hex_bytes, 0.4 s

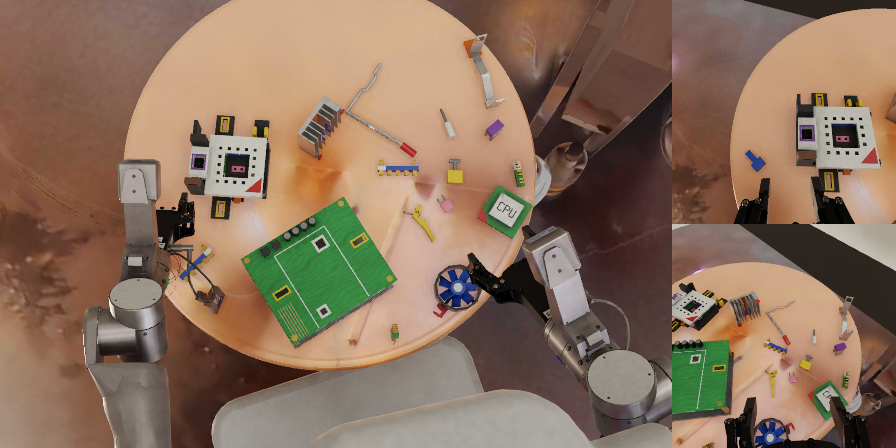R 208 1070 220, -36 59 72, 89 -1 45, 70. L -234 1176 309, 0 68 73, 100 1 -1, 38. Camera 1304, 0 97 23, 100 0 0

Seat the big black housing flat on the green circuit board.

80080080080080080000075D8DD95978679485979C
